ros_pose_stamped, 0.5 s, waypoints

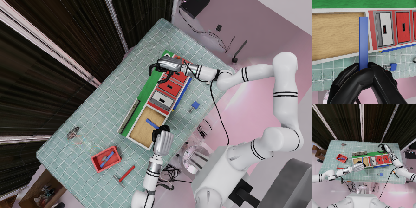R 521 -160 282, 13 95 -28, 97 -7 21, 43, tips -24 89 126, -44 122 152, -31 77 82, -45 76 74, -65 69 67. L 353 12 233, 28 -35 -89, 2 -93 37, 12, tips 17 98 112, 45 107 140, 39 79 96, 49 70 65, 58 73 48. Camera 351 26 1123, 10 -11 -99, -77 -63 -1
right_pose: {position: {x: 0.5209, y: -0.1603, z: 0.2821}, orientation: {x: -0.540, y: -0.591, z: -0.492, w: 0.341}}
right_gripper: {position: 0.0428}
right_thumb: {thumb_x: -0.0242, thumb_y: 0.0887, thumb_z: 0.1256}
right_index: {index_x: -0.0436, index_y: 0.1222, index_z: 0.1521}
right_middle: {middle_x: -0.0306, middle_y: 0.0766, middle_z: 0.0822}
right_ring: {ring_x: -0.0446, ring_y: 0.0762, ring_z: 0.0738}
right_little: {little_x: -0.0646, little_y: 0.0695, little_z: 0.0672}
left_pose: {position: {x: 0.3529, y: 0.0119, z: 0.2333}, orientation: {x: 0.972, y: 0.040, z: 0.139, w: 0.187}}
left_gripper: {position: 0.0122}
left_thumb: {thumb_x: 0.0170, thumb_y: 0.0976, thumb_z: 0.1125}
left_index: {index_x: 0.0451, index_y: 0.1073, index_z: 0.1399}
left_middle: {middle_x: 0.0394, middle_y: 0.0795, middle_z: 0.0955}
left_ring: {ring_x: 0.0493, ring_y: 0.0695, ring_z: 0.0650}
left_little: {little_x: 0.0583, little_y: 0.0733, little_z: 0.0483}

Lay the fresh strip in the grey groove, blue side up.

right_pose: {position: {x: 0.5503, y: -0.2012, z: 0.2513}, orientation: {x: -0.636, y: -0.500, z: -0.497, w: 0.313}}
right_gripper: {position: 0.0487}
right_thumb: {thumb_x: -0.0239, thumb_y: 0.0893, thumb_z: 0.1249}
right_index: {index_x: -0.0436, index_y: 0.1219, index_z: 0.1521}
right_little: {little_x: -0.0645, little_y: 0.0695, little_z: 0.0671}
left_pose: {position: {x: 0.3661, y: -0.0166, z: 0.1519}, orientation: {x: 0.982, y: 0.027, z: 0.161, w: 0.091}}
left_gripper: {position: 0.0000}
left_index: {index_x: 0.0451, index_y: 0.1071, index_z: 0.1398}
left_ring: {ring_x: 0.0491, ring_y: 0.0695, ring_z: 0.0648}
